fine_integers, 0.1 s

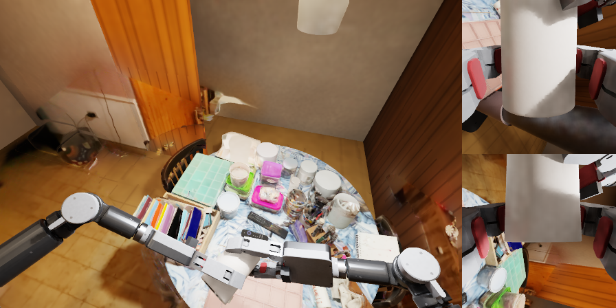R 317 -15 408, 22 93 -31, 21 26 94, 85. L 266 -6 402, -22 -81 -54, -47 -39 79, 86. Base. Camera 77 -4 1089, 70 -1 -71, -1 -100 -1
31742,-1498,40849,4680,24486,18166,8518,26636,-556,40246,20369,-6621,567,8589,0,0,0

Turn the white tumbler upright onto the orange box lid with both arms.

31908,-1574,40401,5700,24345,19524,8178,26659,-544,40532,21102,-6138,-684,8213,-8,2,-7
